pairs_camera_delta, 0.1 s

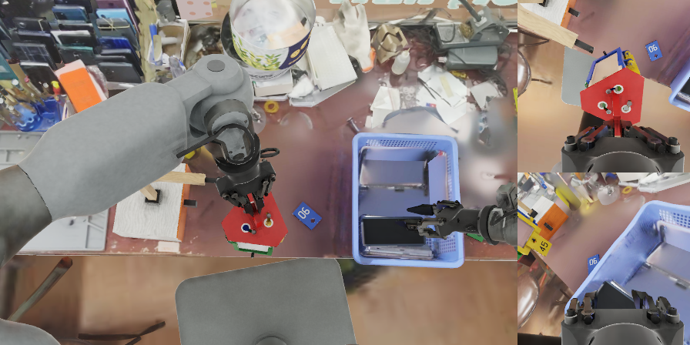R 321 96 1092, -67 0 74, 66 -47 60, 53. L -6 69 864, 14 57 81, 92 -37 10, 10. Camera 1228, 0 -25 -97

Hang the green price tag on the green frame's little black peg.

R: position x=+29 y=+2 z=-4 rotation rx=-4.5 ry=+6.2 rz=+5.6 grip=+1 | L: position x=+0 y=+0 z=+0 grip=-10
